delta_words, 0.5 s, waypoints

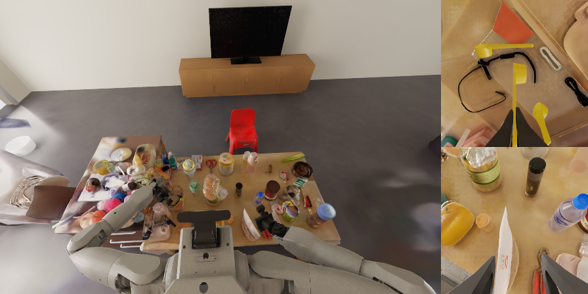R 204 1091 355, -35 71 62, 87 0 49, 45. L -424 1267 559, 16 98 13, -66 20 -72, 2. Camera 1395, -1 77 64, 100 2 0

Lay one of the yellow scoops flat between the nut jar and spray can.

R left 2 down 1 near 1 tipaway 0 open 1 L right 5 up 45 away 8 tipaway 1 close 2
